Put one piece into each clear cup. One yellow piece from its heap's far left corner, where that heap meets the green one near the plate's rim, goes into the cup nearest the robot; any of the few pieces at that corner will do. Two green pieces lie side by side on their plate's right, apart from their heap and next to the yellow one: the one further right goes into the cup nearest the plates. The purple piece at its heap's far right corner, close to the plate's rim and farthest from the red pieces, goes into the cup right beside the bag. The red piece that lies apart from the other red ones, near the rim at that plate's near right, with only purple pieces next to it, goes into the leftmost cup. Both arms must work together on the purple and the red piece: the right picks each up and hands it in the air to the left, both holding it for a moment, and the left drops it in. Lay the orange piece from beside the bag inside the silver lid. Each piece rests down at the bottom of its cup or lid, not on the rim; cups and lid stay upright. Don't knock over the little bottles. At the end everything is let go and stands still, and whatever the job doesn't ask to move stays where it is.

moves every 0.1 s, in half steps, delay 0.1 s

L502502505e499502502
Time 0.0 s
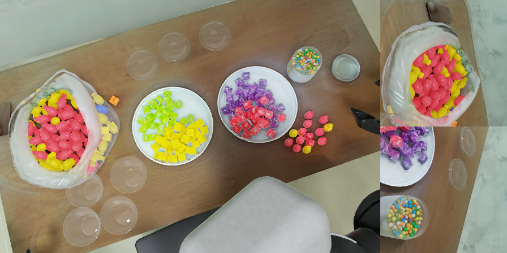C577 R603726323442557558572502570092e614708208 L401724233498556583600501501092e476708146

L508508518501502496500e495506509
L518514537503506493500e489512517
L526520555504510489500e481518527
L538524574503514486500e474520535
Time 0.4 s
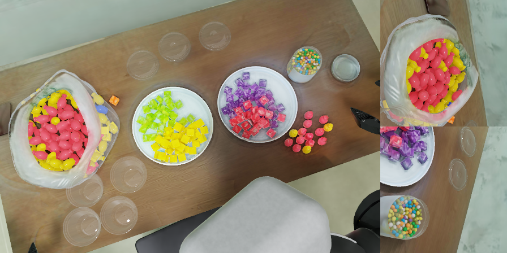C577 R603726323442557558572502570092e614708208 L404726237502555583600498499092e475710148

L549528590504518484500e471524542
L564526602504522484500e468524550
L574528610502524484500e465524557
L589524615499528485500e462524565
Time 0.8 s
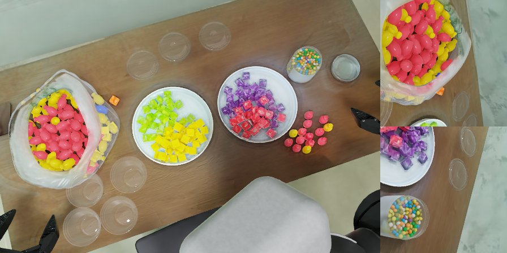C577 R603726323442557558572502570092e614708208 L414732255518553583598487486092e469714157

L599522615497532486500e460522570
L608520614494534487500e457516573
L614520606492534493500e459512574
L618518594490536498500e461508575
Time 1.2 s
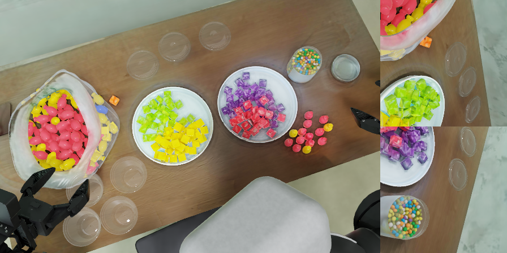C577 R603726323442557558572502570092e614708208 L434737278540553575592478467092e462718171

L619520580487536501500e460502577
L615522568483534504500e459498574
L609528552482534508500e459492572
L595532536482532514500e463488569
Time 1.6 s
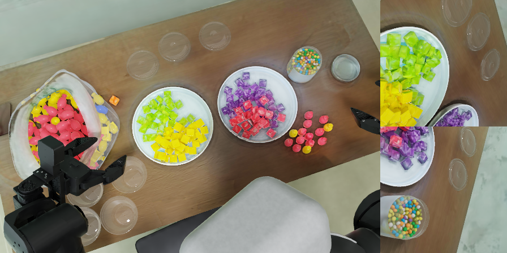C577 R603726323442557558572502570092e614708208 L457742293555561557582474449092e454718185

L579536522482530519500e465486564
L566538512483528523500e466482560
L548540503482524525500e468480556
L535540498482520525500e470478551
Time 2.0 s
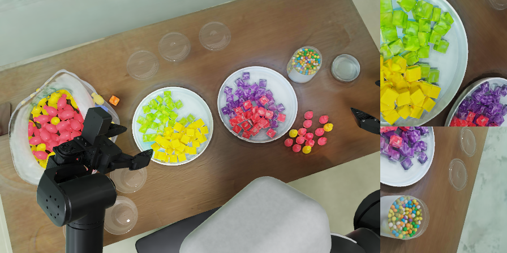C577 R603726323442557558572502570092e614708208 L472750297554575538574478437092e447716198

L519540495484516526500e472478545
L506538490488514525500e476478536
L496534488489512524500e479480528
L489530489490508522500e481482527
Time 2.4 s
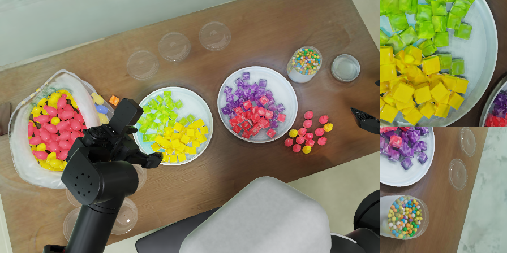C577 R603726323442557558572502570092e614708208 L476757296544587524570484431092e442712206

L488522493493506519500e485484522
L488516493495506513500e488488515
L491510495497504507500e493494508
L494504498e496496505
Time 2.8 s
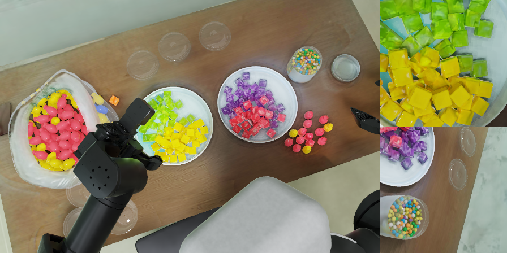C577 R603726323442557558572502570092e614708208 L474761294535592518569488428092e439709210

hold
L496500500
L496500500
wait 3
L497502501500496500460
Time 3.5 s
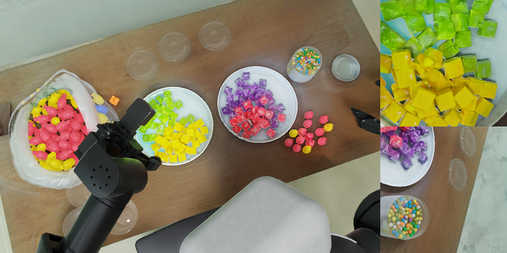C577 R603726323442557558572502570092e614708208 L473762294534592518568489428092e439709210

L497506501500492500460
L500504500498496499460
L503504499498498499460
L502502501500500500470
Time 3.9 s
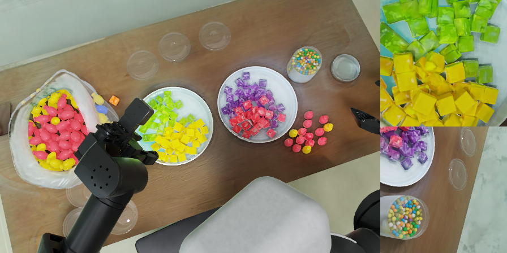C577 R603726323442557558572502570092e614708208 L473762294533593518571489430050e439709210

L502500501500500500481
L503500499500500500492
hold
hold
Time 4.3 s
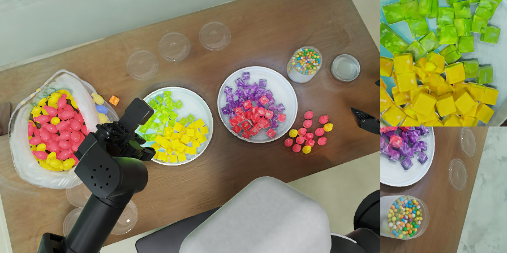C577 R603726323442557558572502570092e614708208 L473762294533593518571489430026e439709210

hold
L506512502
L509522504
L509530504
L509528504
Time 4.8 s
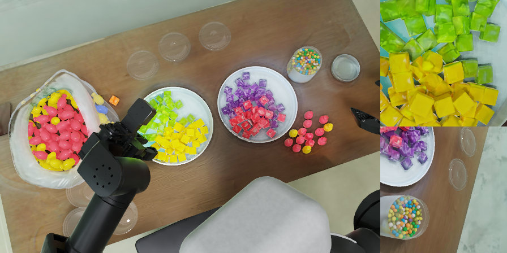C577 R603726323442557558572502570092e614708208 L474765295533593519571489430026e441710210

L506520502
L505520504
L507524505
L509528504e529516496
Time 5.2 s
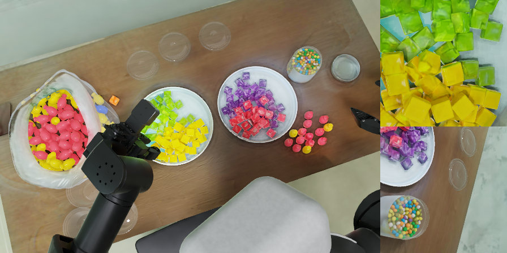C577 R603726323442557558572502570092e614708208 L475769296533593519571489430026e444712209

L507522503e527514495
L507516498
L500512500
L498510499500498500487
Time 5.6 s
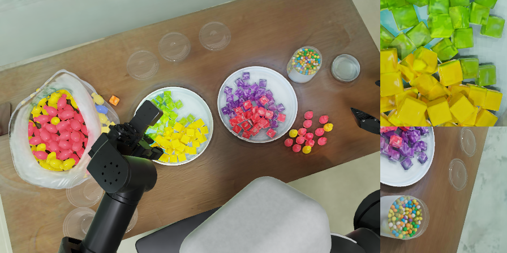C577 R603726323442557558572502570092e614708208 L477773296533593519570489430026e448714209

L499506497498498499487
L497504497498498499491
L497504497498500499493
L499504497500500500493
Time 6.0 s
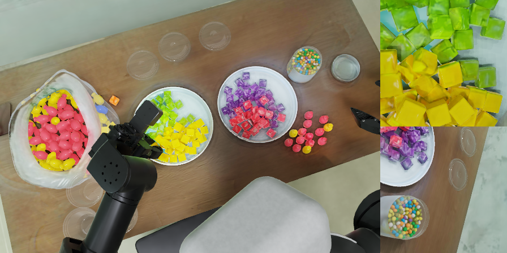C577 R603726323442557558572502570092e614708208 L477773297533592519571489430021e448714209

L499504497499500502493
L496492494
L493480491
L491482496
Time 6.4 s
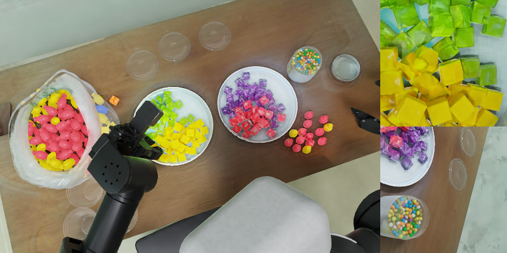C577 R603726323442557558572502570092e614708208 L477773296533593518571488431021e448714208

L495478502507500494490
L497472501513498488490
L493468502515496489504
L494468500513496488500
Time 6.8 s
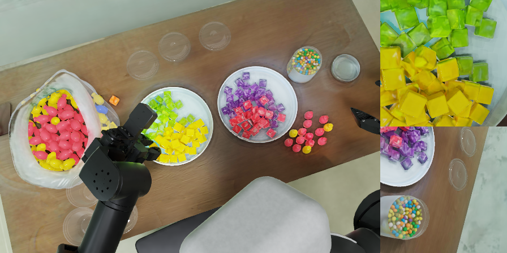C577 R603726323442557558572502570092e614708208 L477768295538590523571488430021e447714204

L496468500516498487490
L492468499516498487490
L492480499507498492504
L493492502
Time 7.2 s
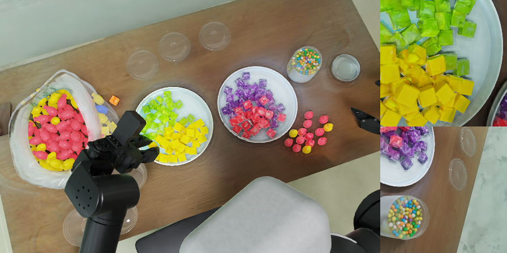C577 R603726323442557558572502570092e614708208 L476762295545583531571488430021e448716197

L499496502502500501490
hold
L499498502502500501504
hold
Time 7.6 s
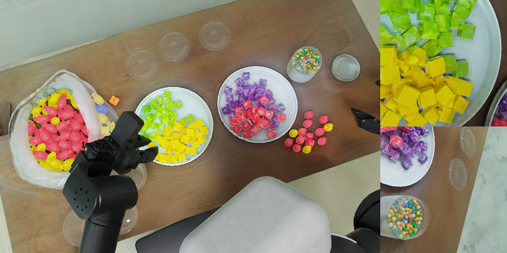C577 R603726323442557558572502570092e614708208 L476762295545583532571488430020e448716197

L499498502500500500490
hold
L499498502500500500504
hold
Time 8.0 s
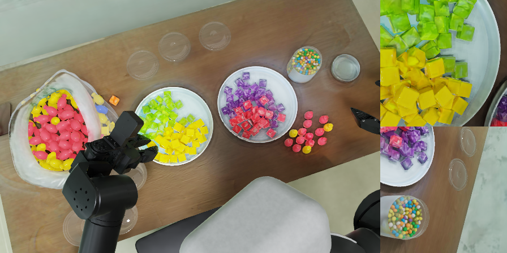C577 R603726323442557558572502570092e614708208 L476762295545583532571489430020e448716197

L500500500500500500490
L497496501501504503490e494498500
L496482505507514509504e473488503
L490462509513528518500e446474507
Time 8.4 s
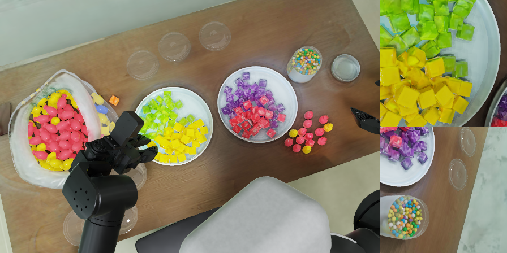C577 R603726323442557558572502570092e614708208 L476761295545583532569490429020e446715197

L487448506518542526490e423456511
L483444494518552531490e405440508
L478450474514558535504e396422503
L467456453509560538500e394406496
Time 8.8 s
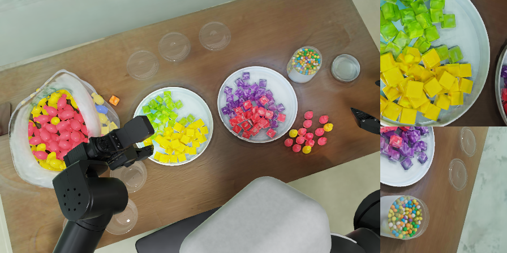C577 R603726323442557558572502570092e614708208 L474751295539588528543510410020e431705198

L461466429503560537490e399392483
L450476406497556535490e409382469
L446482389491550529504e425380456
L442484382487540523500e442386446
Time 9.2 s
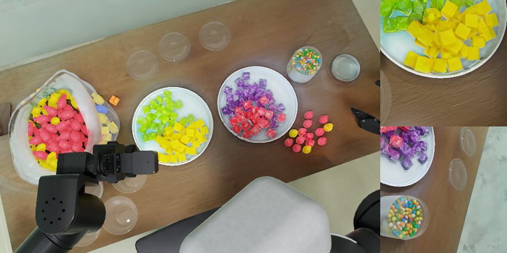C577 R603726323442557558572502570092e614708208 L466745279526595515499516401020e412684194

L446484383485532518490e461396440
L459486390485524511490e475410441
L470486405486516508504e487428446
L481488426490510503500e494450455
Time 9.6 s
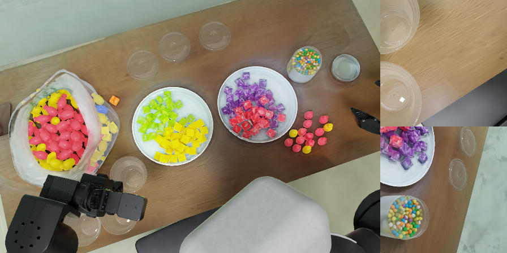C577 R603726323442557558572502570092e614708208 L457742256518598500476504403020e404665183

L491492456494506500500e498470471
L496496483e500488489
L499498497500500500490
hold
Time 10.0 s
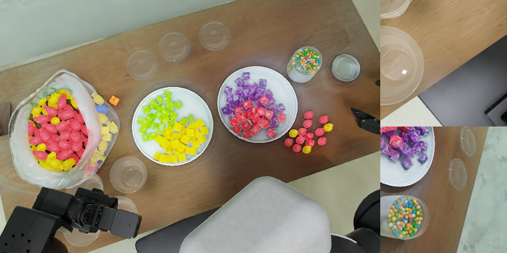C577 R603726323442557558572502570092e614708208 L455740248517598495473500404020e403659177

L503500499500500500504
hold
hold
hold
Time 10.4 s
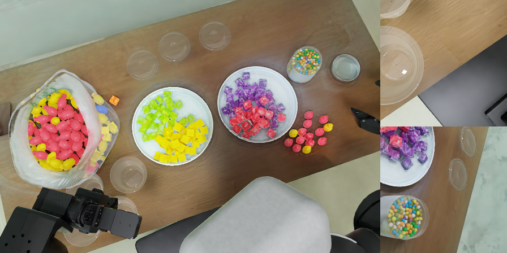C577 R603726323442557558572502570092e614708208 L455740248517598495473500404020e404660178

hold
L505544504e502520511
L515628501e509556527
L524654483e513566528
L521588474493500497500e508538514
L507524488
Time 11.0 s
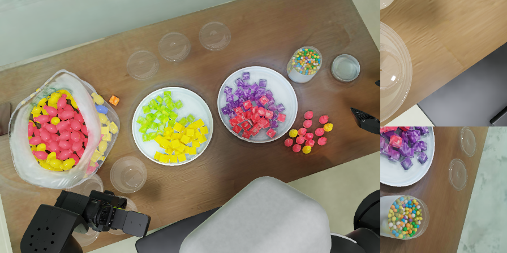C577 R603726323442557558572502570092e614708208 L458761248517598496473501404020e405667181

hold
hold
hold
L499502502500500500514
L499500502500500500506
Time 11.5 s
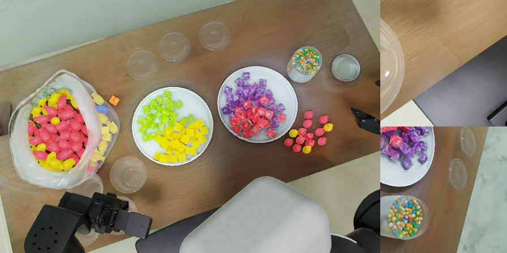C577 R603726323442557558572502570092e614708208 L458762247517598495473500404021e405668181

hold
hold
hold
hold
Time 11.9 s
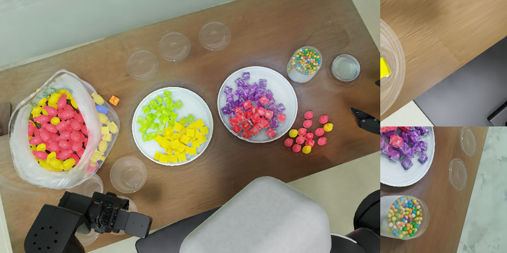C577 R603726323442557558572502570092e614708208 L458762247517598495473500404027e405668181

L497488501
L496476500
L493470502
L493470502
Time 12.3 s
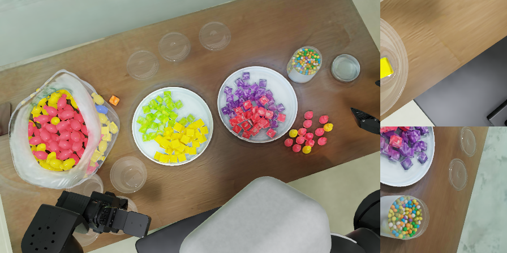C577 R603726323442557558572502570092e614708208 L457759247517598495473500404027e405667181

L492470503
L492468503
L493470502
L496470500
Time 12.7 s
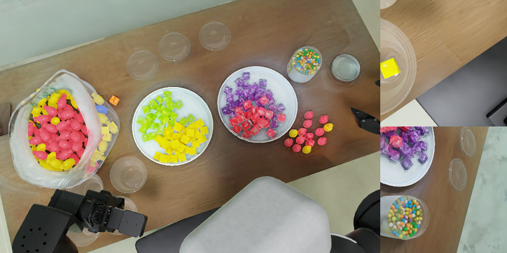C577 R603726323442557558572502570092e614708208 L456754248517598495473500404027e404664180

L497470501
L497470501
L497470501
L497478501
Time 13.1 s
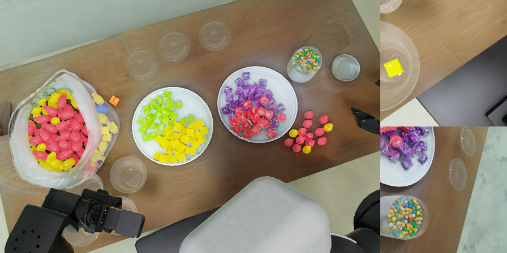C577 R603726323442557558572502570092e614708208 L456748248517598495473500404027e404662179

L497478501
L498474499
L497468501
L496468500
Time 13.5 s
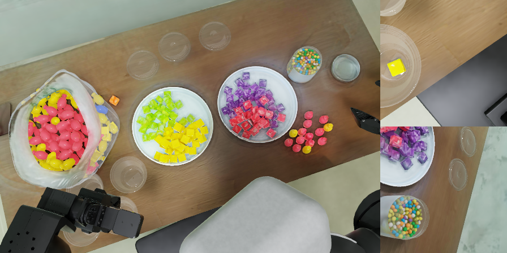C577 R603726323442557558572502570092e614708208 L456743248517598495473500404027e404660178

L496480500
L497492501
hold
hold
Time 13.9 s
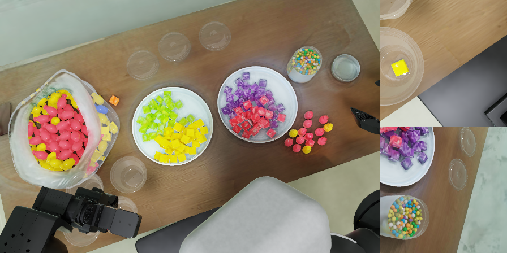C577 R603726323442557558572502570092e614708208 L455740248517598495473500404027e403659178

hold
L504498501e499502502
L514502514502496494500e499506508
L528506532505490487500e499512519
L536510550505486481500e500518528
L546510565507482477500e500524539
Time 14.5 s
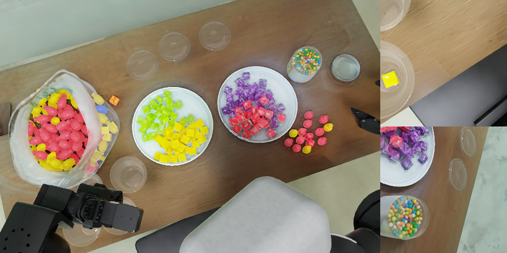C577 R603726323442557558572502570092e614708208 L459740253524597498478504403027e403660180

L552512578507476475500e502526546
L556512588506472472500e505528555
L557510597504470472500e506530562
L554512604504466472500e510530568
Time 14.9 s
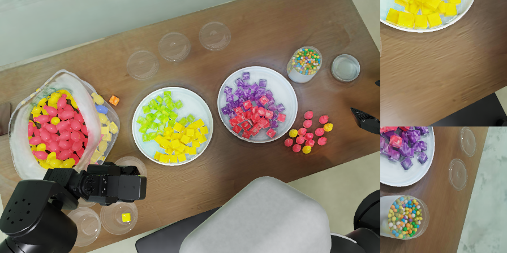C577 R603726323442557558572502570092e614708208 L471742269542590509498511401027e404666190

L553514608504462474500e515528572
L548518608500460478500e521528581
L547522606496462483500e525524585
L544526598492462486500e531520587
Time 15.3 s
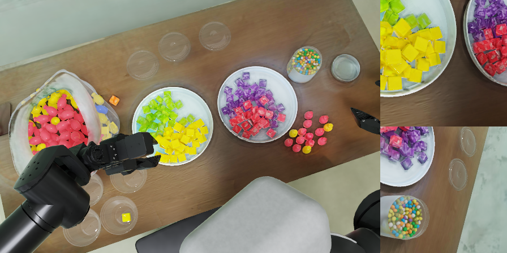C577 R603726323442557558572502570092e614708208 L482745291553581524528510405027e407671205

L538532590491462490500e534514586
L535536577488464498500e539510583
L531538563486466503500e543506583
L532536551487470506500e547502578
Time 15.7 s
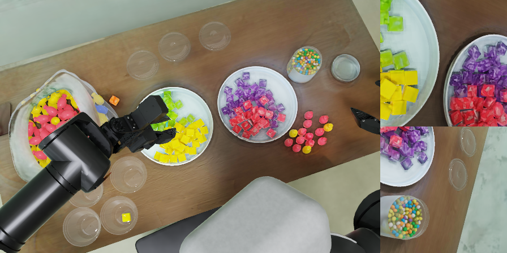C577 R603726323442557558572502570092e614708208 L490752309550580533554500416027e415674222

L526536538486474510500e549498574
L522534526484478513500e550494571
L521528517485482516500e550492564
L518522509485486516500e549490557
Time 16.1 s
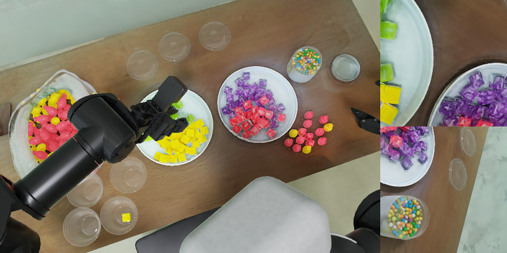C577 R603726323442557558572502570092e614708208 L495759315537587532570496428027e424674237

L516516502487488517500e547490550
L513512501490490515500e542490542
L512508496491494514500e538490534
L507506498493496512500e530490527
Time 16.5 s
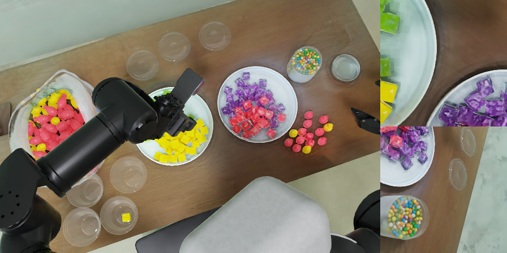C577 R603726323442557558572502570092e614708208 L499762315525593526576498435027e433672246

L505502498495498509500e523492519
L501502498498498506500e513496511
Le505498504
hold
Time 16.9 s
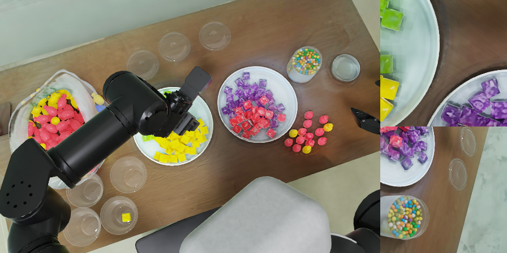C577 R603726323442557558572502570092e614708208 L500762315520595524577500436027e437670249

hold
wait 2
L502512505
L505522508
L506530507
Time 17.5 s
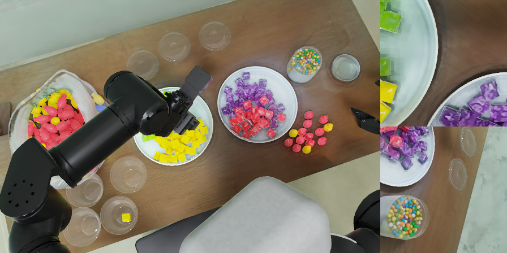C577 R603726323442557558572502570092e614708208 L500763316520595525577501437027e438671250

L507532505
L506524502
L506524502
L505528504
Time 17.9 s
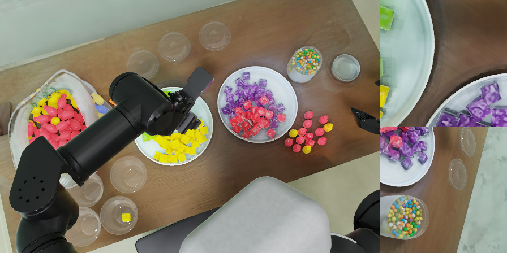C577 R603726323442557558572502570092e614708208 L501768317520595525577501436027e441673251

L506532502
L506524500
L499518504
L493516508
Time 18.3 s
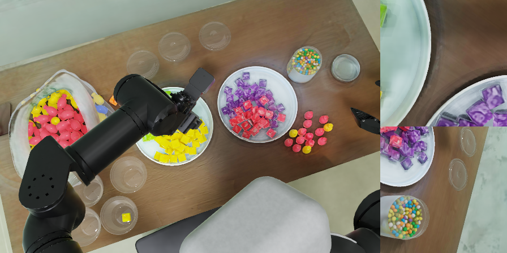C577 R603726323442557558572502570092e614708208 L501773319520595525577500436027e443674251

L494512504498498499487
L498506499498500499487
L501502496500500500490
L501502498500500500495
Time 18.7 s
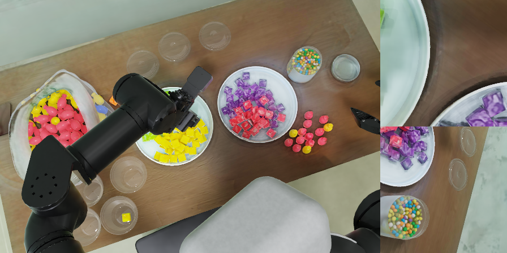C577 R603726323442557558572502570092e614708208 L501774320520595524578500437019e444674252

L501502496498500499495
L499502497500500500495
L499490497499500502505
L499478497
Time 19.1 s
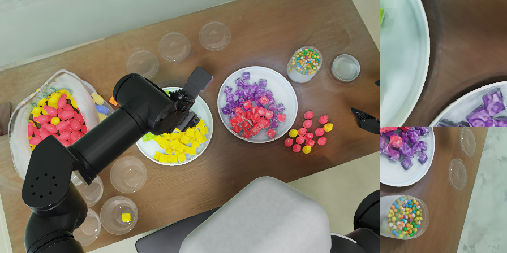C577 R603726323442557558572502570092e614708208 L501774319520595524578500437019e444674252

L499480502
L500478504505500498500
L499474502507500494500
L501468503507500492500
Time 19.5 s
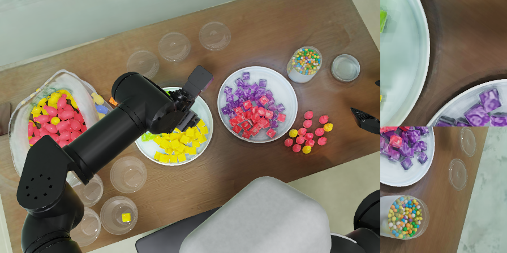C577 R603726323442557558572502570092e614708208 L501770319520595525577500437019e442673251

L499468502507500494500
L501466503508500495500
L501466503509500493500
L499476502506500496500
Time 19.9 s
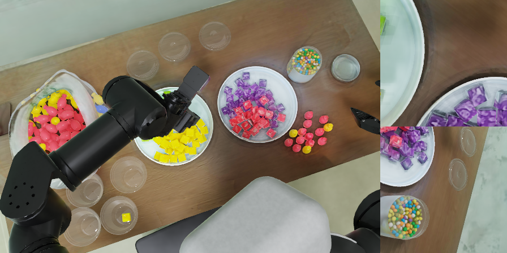C577 R603726323442557558572502570092e614708208 L501764319524592530577500437019e437672248

L497490501
L502494501
hold
hold
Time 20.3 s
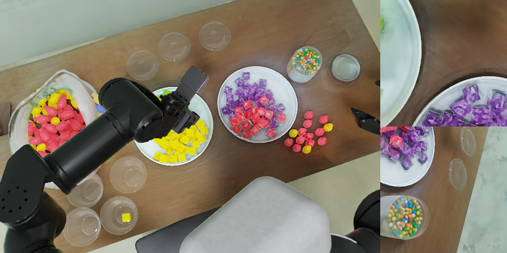C577 R603726323442557558572502570092e614708208 L501762319525591532578500437019e435672247

hold
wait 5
L493498497500502500500e493498495
L475492486501506498500e474492484
L449482470501512498500e451484466
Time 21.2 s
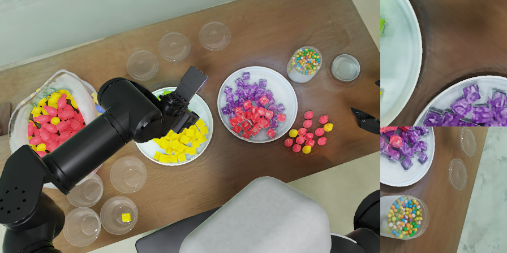C577 R603726323442557558572502570092e614708208 L500762319526591531577500436019e433671246

L426472452500518500500e432476448
L412464434499522502500e421468431
L405456419499524504500e419462415
L403454401498524506500e422460402
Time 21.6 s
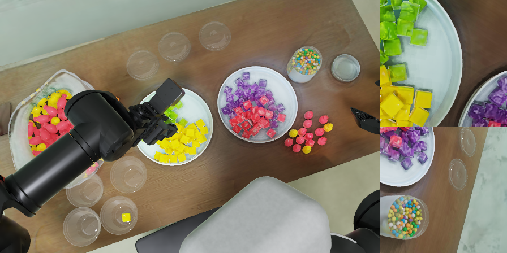C577 R603726323442557558572502570092e614708208 L485756307530591527567500425019e420666234

L407450391497522507500e430460392
L417452387495520509500e443462391
L431454394495516507500e456466396
L446460406495512507500e469470407
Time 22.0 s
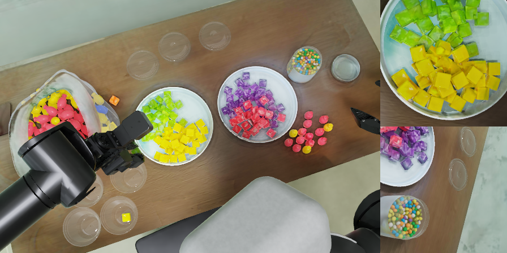C577 R603726323442557558572502570092e614708208 L467746286529594519554500416019e407659214

L462470426496510505500e482478429
L480482456497506503500e491488456
L492494482e496496481
hold
